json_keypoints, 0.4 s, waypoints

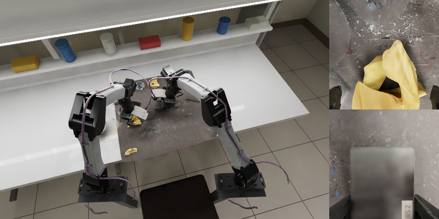R 427 24 38, -2 38 -93, 100 7 0, 55. L 340 191 36, -6 -10 -99, -95 32 2, 81. Camera -146 23 908, 52 0 -85, -3 -100 -1
{"right": {"points": [429.5, -21.1, 149.4, 389.4, 21.8, 38.3, 463.9, 26.6, 38.4]}, "left": {"points": [347.0, 203.2, 154.9, 292.0, 206.7, 37.0, 387.7, 174.7, 34.6]}}

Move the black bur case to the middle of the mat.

{"right": {"points": [424.1, -16.1, 137.8, 387.1, 29.3, 28.9, 446.7, 35.6, 27.8]}, "left": {"points": [347.2, 203.9, 155.2, 292.4, 207.4, 37.3, 387.3, 175.4, 34.8]}}
